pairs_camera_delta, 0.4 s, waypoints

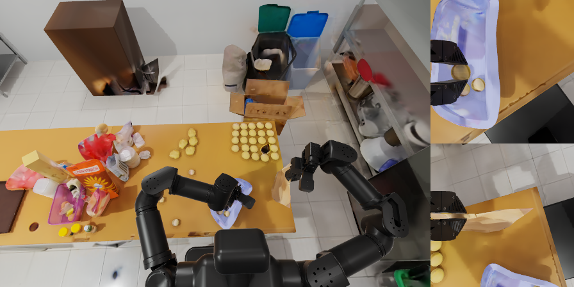R 370 169 1030, 2 49 87, -97 -20 13, 9. L 71 319 1111, 1 48 87, -54 74 -40, 26. Camera 1228, -2 -49 -87

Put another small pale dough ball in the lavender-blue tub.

R: position x=+0 y=+0 z=+0 grip=-9 | L: position x=+12 y=+1 z=+1 rotation rx=-0.4 ry=+0.5 rz=+0.1 grip=-6
